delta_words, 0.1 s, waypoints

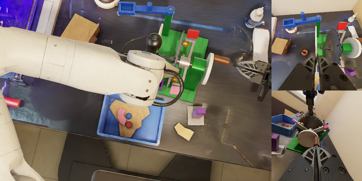R 282 893 289, -84 32 43, 24 -49 84, 0. L 46 865 297, 13 88 45, 96 0 -27, 4. Camera 1068, 0 97 23, 100 0 0

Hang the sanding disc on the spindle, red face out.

R right 1 tipaway 0 L right 1 away 1 tipaway 0 close 4
